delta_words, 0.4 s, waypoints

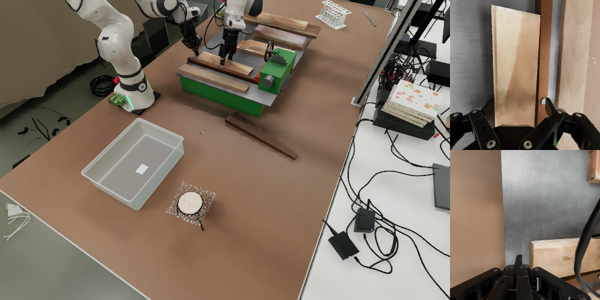R -160 745 1205, 27 95 -15, 83 -31 -46, 0. L -5 744 1104, -18 93 -33, -43 -38 -82, 88. Camera 868, -1 80 60, 100 1 0

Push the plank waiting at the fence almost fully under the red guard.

R right 18 near 11 tipaway 0 open 1 L left 5 up 1 near 7 tipaway 0 open 1
